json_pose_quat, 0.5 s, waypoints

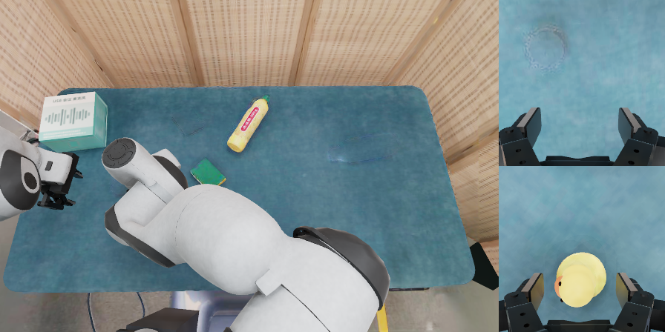R 432 267 57, -1 2 -100, -69 -72 -1, 62. L 409 484 152, 0 1 -100, -100 -1 0, 66. Camera 242 -6 876, 35 3 -94, 8 -100 0
{"right": {"position": [0.432, 0.267, 0.057], "rotation": [0.006, -0.928, 0.373, 0.006], "gripper": 0.062}, "left": {"position": [0.409, 0.484, 0.152], "rotation": [0.001, -0.712, 0.702, 0.003], "gripper": 0.066}}

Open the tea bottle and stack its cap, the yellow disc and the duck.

{"right": {"position": [0.431, 0.266, 0.154], "rotation": [0.004, -0.927, 0.376, 0.007], "gripper": 0.085}, "left": {"position": [0.408, 0.483, 0.152], "rotation": [-0.002, -0.713, 0.701, 0.002]}}
